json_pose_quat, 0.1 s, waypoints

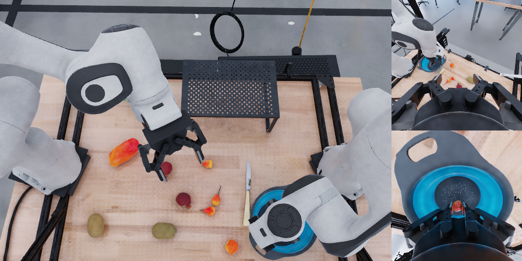R -160 -256 45, 12 -24 -96, 87 49 -1, 23. L -86 36 336, -56 -32 -76, -49 87 0, 84. Camera -284 -5 1027, 39 2 -92, 2 -100 -1
{"right": {"position": [-0.160, -0.256, 0.045], "rotation": [0.114, 0.502, 0.854, -0.072], "gripper": 0.023}, "left": {"position": [-0.086, 0.036, 0.336], "rotation": [0.332, 0.238, -0.908, 0.089], "gripper": 0.084}}

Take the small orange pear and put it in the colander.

{"right": {"position": [-0.163, -0.249, 0.019], "rotation": [0.122, 0.502, 0.853, -0.072], "gripper": 0.000}, "left": {"position": [-0.086, 0.037, 0.337], "rotation": [0.337, 0.235, -0.907, 0.088], "gripper": 0.085}}
